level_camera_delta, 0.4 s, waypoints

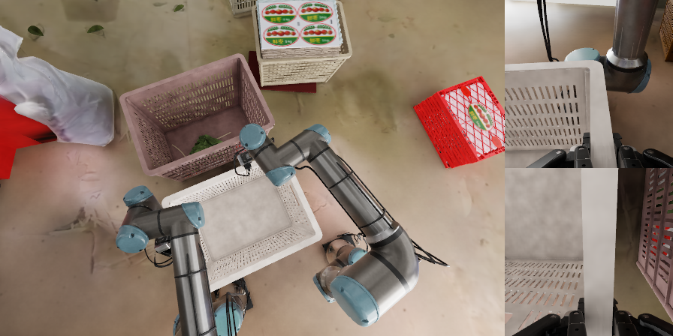R 84 889 224, 24 97 2, -39 8 92, 27. L -235 876 -147, 31 69 -66, -92 4 -40, 27. Camera 1186, 2 98 21, 100 -2 0

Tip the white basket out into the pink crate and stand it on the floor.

R502508499499499499473 L500507500500501500474
